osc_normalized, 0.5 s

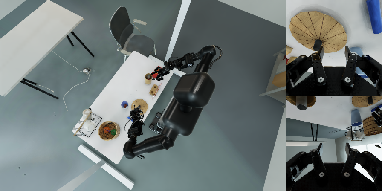R 337 -216 280, 61 61 -51, -66 74 10, 58. L 324 127 77, 38 -38 -85, 57 82 -11, 55. Camera 147 261 1297, 16 -25 -95, -85 -53 0

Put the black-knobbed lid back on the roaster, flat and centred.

[0.000, 0.000, 0.000, 0.000, 0.000, 0.000, -0.31, -0.069, -0.148, 0.010, -0.023, -0.193, -0.145, -0.24]
